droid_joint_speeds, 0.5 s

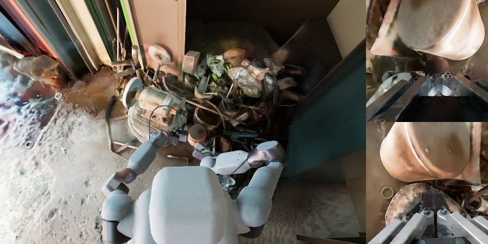R joints -8 56 -91 93 67 -25 58, 455 -169 113, 69 -8 -72, 59 -51 63, 0. L joints 40 -72 16 -65 39 -8 32, 532 -48 115, 40 -61 -68, -77 18 -61, 0. Camera 10 18 1503, 39 -3 -92, -3 -100 2

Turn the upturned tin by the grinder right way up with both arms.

[0.04, 0.09, -0.03, -0.17, 0.02, 0.05, -0.11, 1.00, -0.09, -0.12, 0.02, 0.22, 0.03, -0.05, -0.05, 1.00]
